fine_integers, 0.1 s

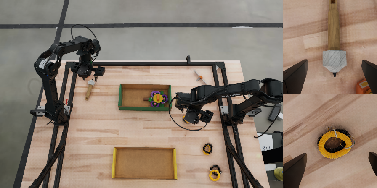R 17 -242 63, -7 2 -100, 50 86 -2, 80. L 241 324 54, -38 5 -92, 20 98 -3, 70. Camera -301 6 1047, 41 1 -91, 0 -100 -1
1747,-24249,6267,-7996,-29573,-63,7967,24108,32442,5353,-2788,-27367,-96,6965

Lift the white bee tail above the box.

1749,-24233,6278,-7994,-29572,-85,8036,24013,32455,4565,-2814,-27365,-33,6470
